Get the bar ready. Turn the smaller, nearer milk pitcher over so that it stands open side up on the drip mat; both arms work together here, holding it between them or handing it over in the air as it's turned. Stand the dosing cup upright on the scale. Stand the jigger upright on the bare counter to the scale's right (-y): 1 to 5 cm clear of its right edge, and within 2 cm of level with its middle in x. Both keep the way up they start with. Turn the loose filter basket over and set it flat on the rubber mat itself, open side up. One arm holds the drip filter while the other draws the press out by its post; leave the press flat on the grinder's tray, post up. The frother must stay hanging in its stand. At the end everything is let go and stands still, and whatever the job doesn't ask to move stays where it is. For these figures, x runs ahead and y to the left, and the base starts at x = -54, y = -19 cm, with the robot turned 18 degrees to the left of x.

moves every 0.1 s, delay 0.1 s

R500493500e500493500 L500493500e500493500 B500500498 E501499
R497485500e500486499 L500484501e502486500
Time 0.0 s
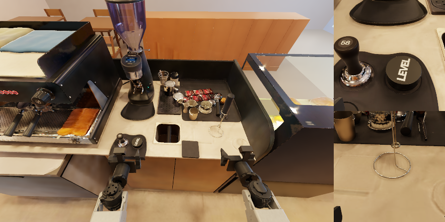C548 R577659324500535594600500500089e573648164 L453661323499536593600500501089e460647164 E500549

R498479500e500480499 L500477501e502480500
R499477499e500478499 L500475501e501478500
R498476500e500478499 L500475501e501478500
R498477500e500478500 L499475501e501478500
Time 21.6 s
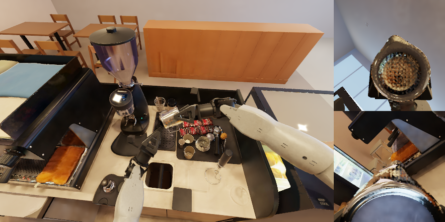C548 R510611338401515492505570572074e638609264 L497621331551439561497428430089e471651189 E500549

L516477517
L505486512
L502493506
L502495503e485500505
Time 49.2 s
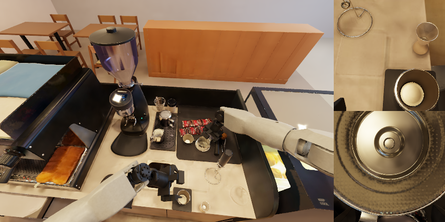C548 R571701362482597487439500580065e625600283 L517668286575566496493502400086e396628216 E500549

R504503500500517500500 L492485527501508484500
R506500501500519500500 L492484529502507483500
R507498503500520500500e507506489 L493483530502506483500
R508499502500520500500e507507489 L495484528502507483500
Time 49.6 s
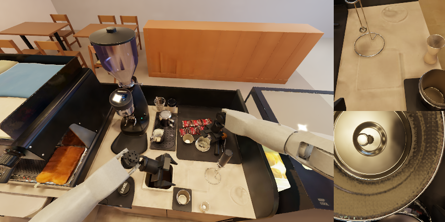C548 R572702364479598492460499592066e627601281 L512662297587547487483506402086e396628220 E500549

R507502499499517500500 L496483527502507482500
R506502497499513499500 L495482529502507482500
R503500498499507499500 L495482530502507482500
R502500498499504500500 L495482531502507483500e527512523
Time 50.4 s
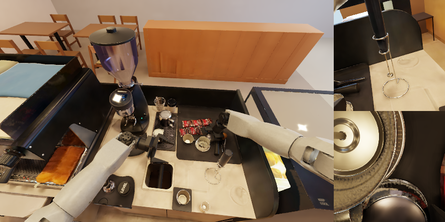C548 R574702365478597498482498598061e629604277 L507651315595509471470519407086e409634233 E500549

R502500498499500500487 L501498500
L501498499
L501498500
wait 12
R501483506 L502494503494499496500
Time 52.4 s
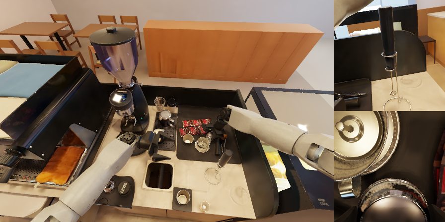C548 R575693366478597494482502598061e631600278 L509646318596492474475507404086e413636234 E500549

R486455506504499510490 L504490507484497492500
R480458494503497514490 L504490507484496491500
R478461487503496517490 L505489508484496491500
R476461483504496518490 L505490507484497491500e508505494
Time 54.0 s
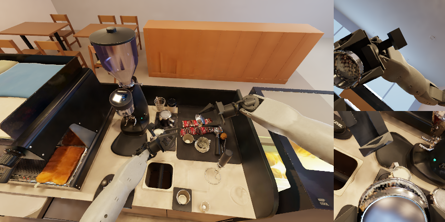C548 R541628346409542495480466592061e651594260 L516628332577442526476436427087e432648218 E500549

R474458484503497519490 L505487505485497491500e525507478
R480467488503498515490 L504491503489498493500e523506482
R485476491502498511490 L505493501492499494500
R491486496501499506490 L503497500495500497500
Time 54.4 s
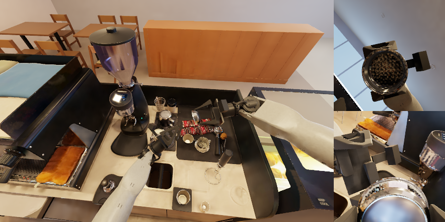C548 R534615340403522492484459590061e652596258 L518624335569440540472426439087e440650212 E500549

R494492501 L501498499
R496495502
R497495503
R497495503
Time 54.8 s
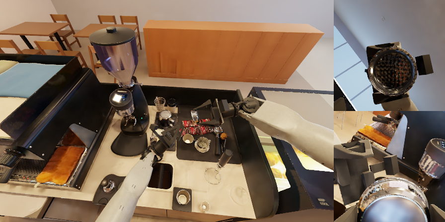C548 R532613339402519491484458590061e652597258 L519624335568440542470425441087e442651211 E500549

R497494502
R497495502
R499497501
R499498501
hold
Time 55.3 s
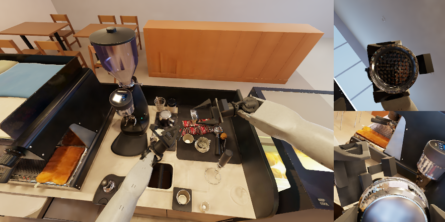C548 R532613340402518492485458589061e651597258 L519624335568440542470425441087e442651211 E500549

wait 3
L513488507
L527477514
L530471516502500499500
L529468514503500498500
L518479512
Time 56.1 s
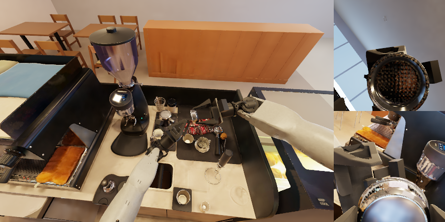C548 R532613340402518492485458589061e651597258 L527618339568441542470424442087e447651215 E500549

L512486508
L507492505
L504495503
L503497501501500500466
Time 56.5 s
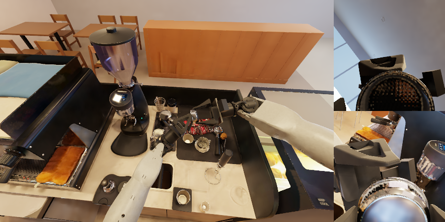C548 R532613340402518492485458589061e651597258 L531613342568440542470425441087e451652219 E500549

L502498501501500500466
L502498501501500500480
L502497501501500500490
L501498500500500500490
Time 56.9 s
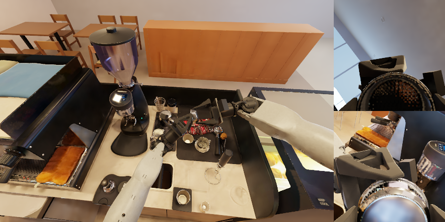C548 R532613340402518492485458589061e651597258 L531613342568440542470425441064e451652219 E500549

L501498500500500500490
L501498500
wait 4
R500499500500500500520
R500499500500500500520 L499499500
R521496502499501498515 L487508500501500503490
R542494504499501497500 L473517501501500506490
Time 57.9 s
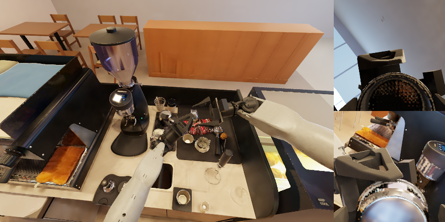C548 R532612340402517491485458590079e652596258 L532613342568440542470425441064e450651220 E500549

R545502510499503490460 L480523501502501513490
R536508516498506485460 L488528503503501519490
R523511514497505482461 L498526501503502520490
R517512511497504482481 L500522501503502520490
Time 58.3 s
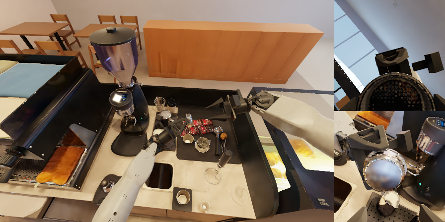C548 R547614344405531496484463592037e657590255 L526622342579452539484423438064e441650221 E500549

R518514511497505481500 L498521501503502519490
R519513512496505481500 L499521500503503519490
R520512513496505481500 L497522501503502520490
R519511513497505482500 L497521502503502520490e483492509
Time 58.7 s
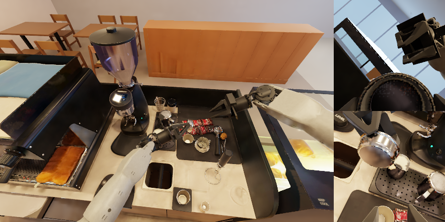C548 R553621348417555499482474595025e657586257 L528632342590474535502424435064e433647225 E500549

R519512513497505482500 L498520501503502519490e486492509
R518513513497505481500 L500521501503502518490
R517512514497505481500 L500520500503503518490
R517511514496505482500 L497521502503502520490
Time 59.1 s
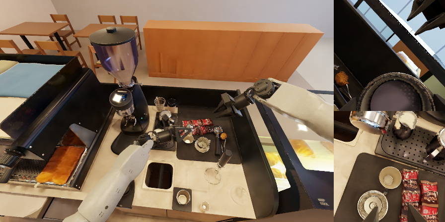C548 R561627353434576502483483597025e657583261 L530642342595497531520430432064e427644229 E500549

R517511514496505482500 L497520502504502520490
R517511514497505482500 L497519502504502519490
R517511513497505482500 L498520502503502519490
R517511514497505482500 L498520501503502519490
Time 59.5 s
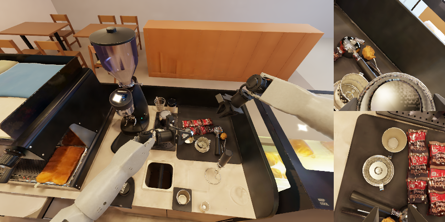C548 R569634357457590501487493599025e653581267 L530652342593523528536441428064e422641234 E500549

R513507512497504486500 L498519502504502518490
R508503509498502490500 L498518502504502518490
R504500505499501495500 L497519503503502519490
R502499503 L498519502503502519490
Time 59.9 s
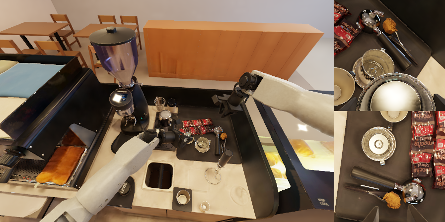C548 R573637361473596499491499600025e650579273 L531661342585546527548456424064e420638240 E500549

L498518503504501519490
L498519503504502519490
R502499499 L499519502503502518490e497487523
R502499499 L499518504503502518490e498486525
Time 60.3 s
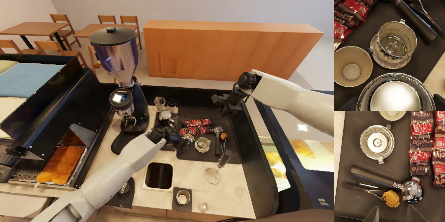C548 R573637362474597499491499600025e649579273 L531671342570566528555475421064e420636246 E500549

L497517505503502519490
L494517509504500520490
L498522506503501516490
L504526500502502511490e506492518
